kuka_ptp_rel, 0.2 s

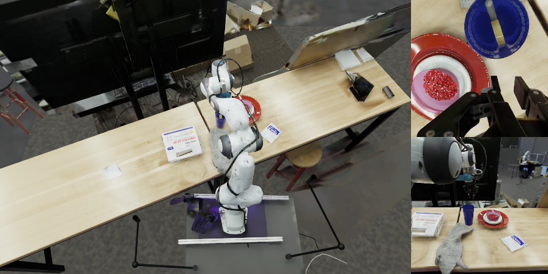R joints 0 18 10 -87 -9 102 26, 638 73 202, -5 -11 -99, 24 96 -12, 25. Camera -407 197 1686, 46 -1 -89, 0 -100 1

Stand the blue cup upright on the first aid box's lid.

PTP_REL {A1 0.69, A2 -3.20, A3 1.04, A4 -5.07, A5 1.40, A6 2.93, A7 -2.49}
GRIP(24.3)
